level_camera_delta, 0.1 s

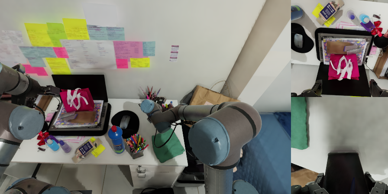R 169 886 623, 49 78 38, -62 0 79, 77. L -426 514 458, -3 87 50, -100 1 -8, 88. Camera 947, 2 75 66, 100 -2 0

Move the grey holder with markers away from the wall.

R554502499501497499460
